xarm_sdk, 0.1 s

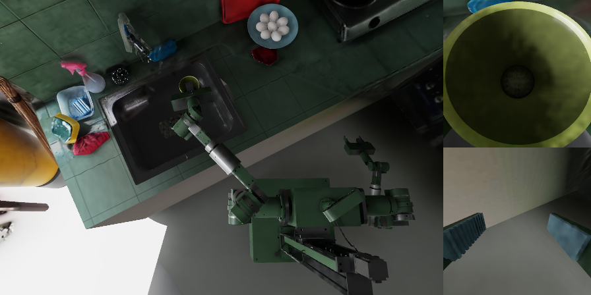R 506 -408 -576, 75 0 -66, 0 -100 0, 86. L 561 569 77, 63 15 -76, 23 -97 0, 75. Base. Head 31 6. Camera 91 445 1131, 21 0 -98, -1 -100 0
right.set_servo_cartesian([506.0, -408.0, -576.2, -179.9, -48.5, -0.2])
right.set_gripper_position(848)
left.set_servo_cartesian([560.6, 568.5, 77.3, -179.7, -40.2, 13.4])
left.set_gripper_position(740)
base.move(0.0, 0.0, 0.0)
head.move(31.4, 5.8)

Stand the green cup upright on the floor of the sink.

right.set_servo_cartesian([506.0, -408.1, -576.2, -179.8, -48.5, -0.3])
left.set_servo_cartesian([562.0, 570.1, 75.7, -179.6, -40.5, 13.5])
left.set_gripper_position(622)
